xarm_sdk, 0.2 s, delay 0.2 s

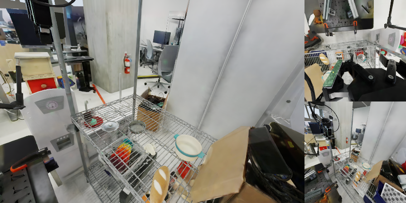R 434 152 454, -6 6 -100, 3 100 6, 78. Camera 374 -325 512, 66 57 -49, 70 -70 12
arm.set_servo_cartesian([434.4, 152.5, 454.4, 176.6, -3.5, 178.7])
arm.set_gripper_position(751)

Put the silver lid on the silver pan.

arm.set_servo_cartesian([479.0, 159.0, 392.1, 177.8, -2.6, 179.3])
arm.set_gripper_position(667)
